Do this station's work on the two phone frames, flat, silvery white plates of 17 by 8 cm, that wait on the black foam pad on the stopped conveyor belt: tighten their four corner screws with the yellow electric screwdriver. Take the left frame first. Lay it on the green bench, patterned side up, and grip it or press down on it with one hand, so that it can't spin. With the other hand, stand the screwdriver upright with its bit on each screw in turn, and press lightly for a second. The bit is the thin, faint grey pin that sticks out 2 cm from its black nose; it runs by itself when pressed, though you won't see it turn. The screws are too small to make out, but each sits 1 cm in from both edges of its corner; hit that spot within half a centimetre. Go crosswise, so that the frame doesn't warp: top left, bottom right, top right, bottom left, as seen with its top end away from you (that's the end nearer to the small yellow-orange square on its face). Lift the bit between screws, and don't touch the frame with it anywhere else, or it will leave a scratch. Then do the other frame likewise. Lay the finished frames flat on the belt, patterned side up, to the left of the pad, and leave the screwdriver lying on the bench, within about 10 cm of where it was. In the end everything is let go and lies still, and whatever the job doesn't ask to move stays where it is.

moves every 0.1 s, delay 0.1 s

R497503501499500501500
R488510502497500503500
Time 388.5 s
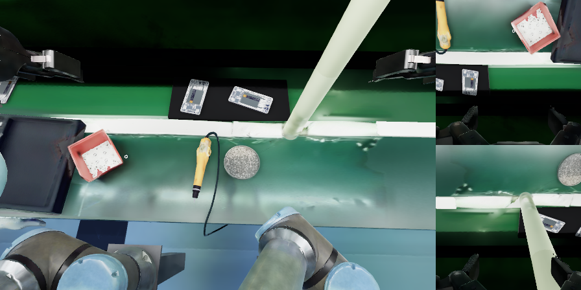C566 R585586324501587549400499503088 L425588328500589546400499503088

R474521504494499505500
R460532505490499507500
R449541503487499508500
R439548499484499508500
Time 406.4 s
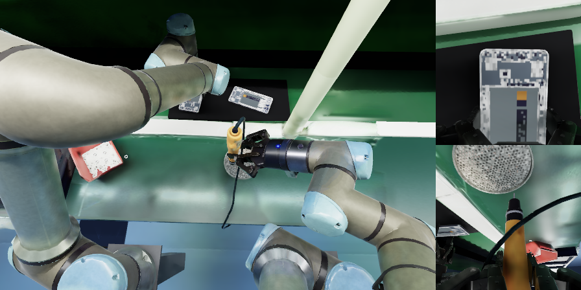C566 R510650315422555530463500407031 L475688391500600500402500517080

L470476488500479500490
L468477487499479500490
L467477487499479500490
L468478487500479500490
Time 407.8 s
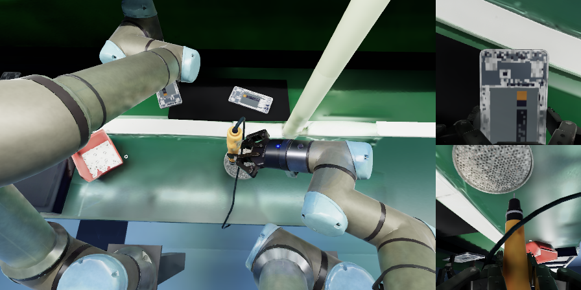C566 R510650315422555530463500407031 L454670383500600500405500468080

L519509463
L527513445
L528517430
L526520420
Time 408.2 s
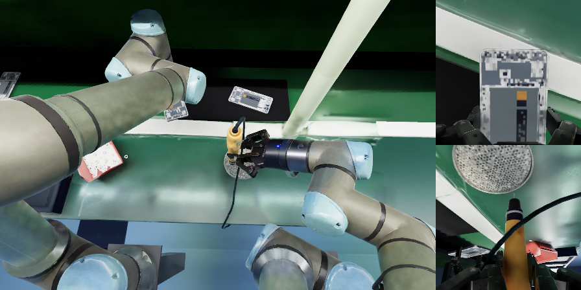C566 R510650315422555530463500407031 L461674369499600500405499468080

L519522415
L512523415
L504522420
L498520431
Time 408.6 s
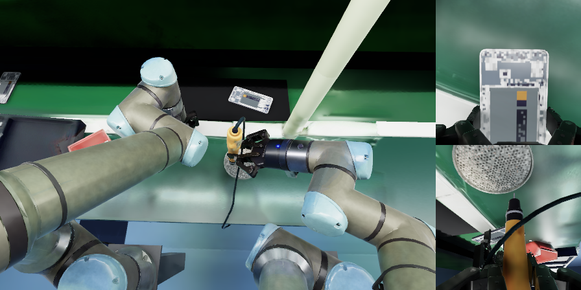C566 R510650315422555530463500407031 L468682338499600500405499468080

L495516447
L496510467
L498504485
L500501497
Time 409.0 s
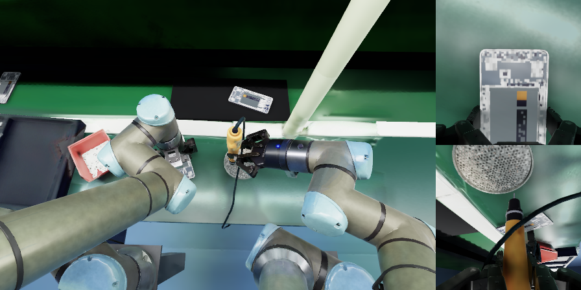C566 R510650315422555530463500407031 L466687320499600500405499468080

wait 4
L499502500
L499504500
L499505499
L499504499
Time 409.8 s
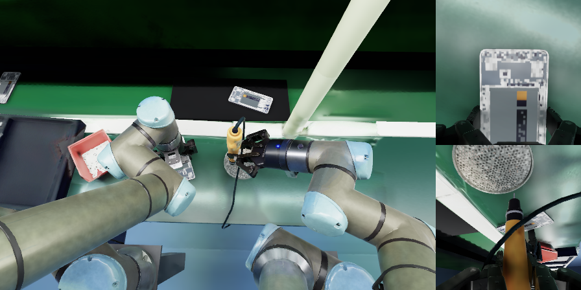C566 R510650315422555530463500407031 L466688320500600500405500468080

L499502499500500500514
L500502500500500500508
L500500500500500500508
L500499500500500500505
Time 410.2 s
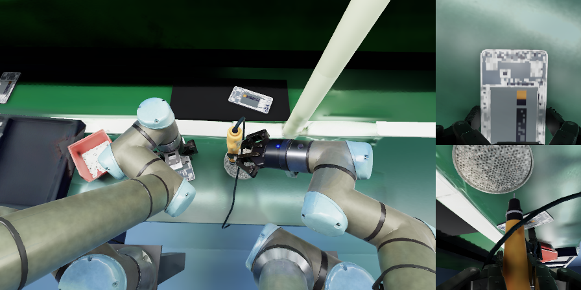C566 R510650315422555530463500407031 L466689320500600500405500468085

L497489499
L494481498
L493481498502500492465
L493488498505500485465
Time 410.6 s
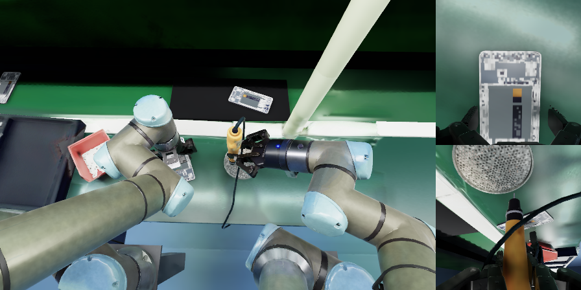C566 R510650315422555530463500407031 L465685320500600500405501469087

L494494498506499480460
L494494498507499481460
L496497499506500481460
L498499499507500481460
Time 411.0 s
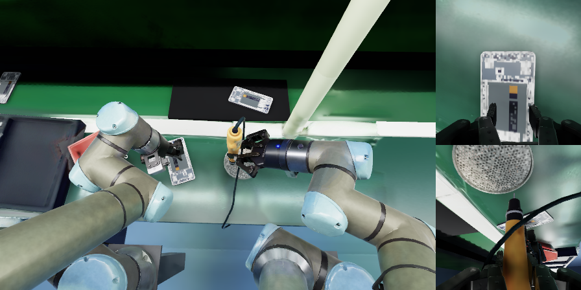C566 R510650315422555530463500407031 L463682319523597508408524469037

L500501499506500480471
L500502499506500481485
L500502499506500481500
L501503500507500481500
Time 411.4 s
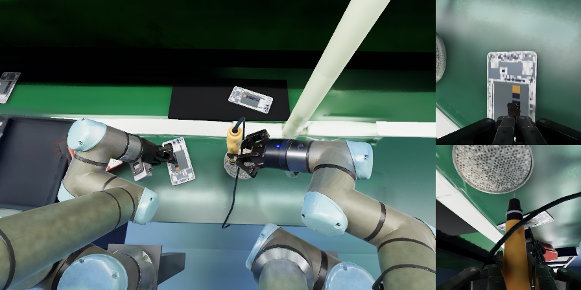C566 R510650315422555530463500407031 L463682319546587516417549472000

L501502499507500480500
L501503500506500481500
L500502499503500488500
L499502499501500495500
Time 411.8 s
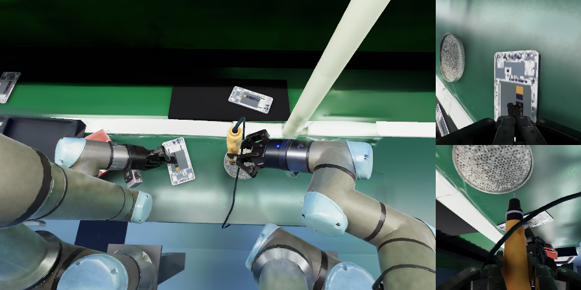C566 R510650315422555530463500407031 L464683319565572522431569477000

L500499500
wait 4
L500501500
L500502500
L500503500
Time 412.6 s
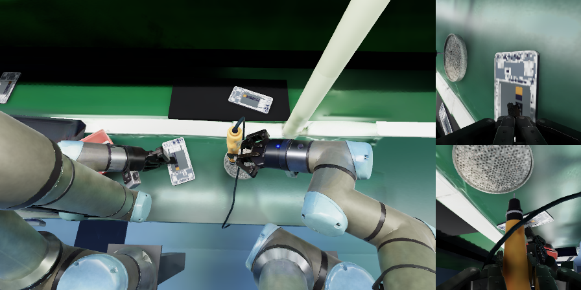C566 R510650315422555530463500407031 L464683319567571523433571477000

L500503500
L500503500
L500503500
L500503500
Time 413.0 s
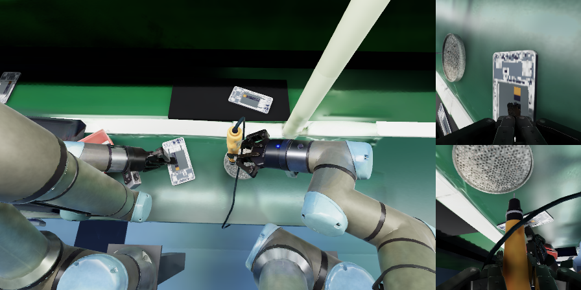C566 R510650315422555530463500407031 L464684319567571523433571477000

L500503500
L500502500
L500502500
L500500500
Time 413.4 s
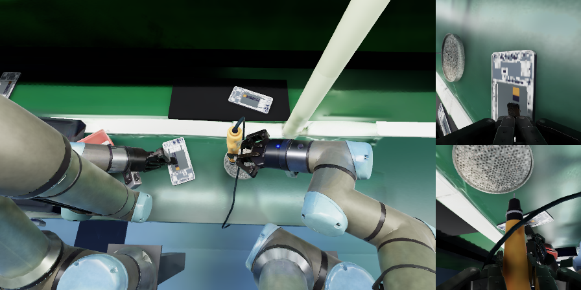C566 R510650315422555530463500407031 L464685319567571523433571478000

hold
L500499500
hold
L500500500
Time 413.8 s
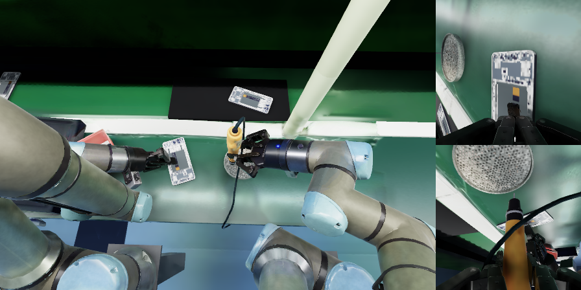C566 R510650315422555530463500407031 L464684319567571522433571477000

L500502500
L500503500
L500502500
hold
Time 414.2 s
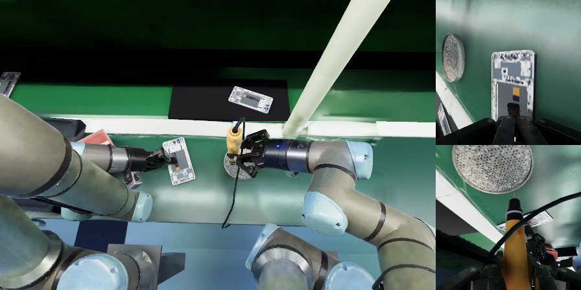C566 R510650315422555530463500407031 L464685319567570523433571478000

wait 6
R498500500
R492501500500498499490
R483503499500495499490
R473506497499492499490
